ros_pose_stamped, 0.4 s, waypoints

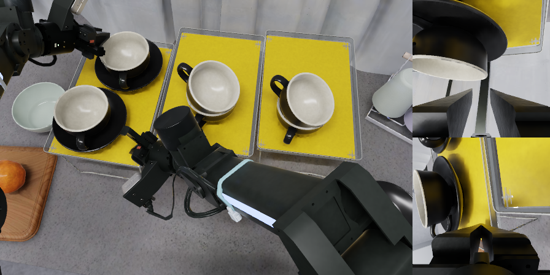R 413 141 148, 35 73 -59, -24 -53 -81, 0. L 646 211 228, 63 -53 -57, 58 80 -10, 22. Camera 149 -9 752, 43 1 -90, -2 -100 -2
right_pose: {position: {x: 0.4125, y: 0.1410, z: 0.1483}, orientation: {x: -0.869, y: 0.192, z: -0.105, w: 0.443}}
right_gripper: {position: 0.0000}
left_pose: {position: {x: 0.6458, y: 0.2110, z: 0.2281}, orientation: {x: 0.251, y: 0.851, z: -0.186, w: 0.423}}
left_gripper: {position: 0.0223}

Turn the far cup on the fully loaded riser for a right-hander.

right_pose: {position: {x: 0.4123, y: 0.1371, z: 0.1436}, orientation: {x: -0.872, y: 0.199, z: -0.105, w: 0.434}}
left_pose: {position: {x: 0.6521, y: 0.2071, z: 0.2092}, orientation: {x: 0.250, y: 0.851, z: -0.186, w: 0.423}}
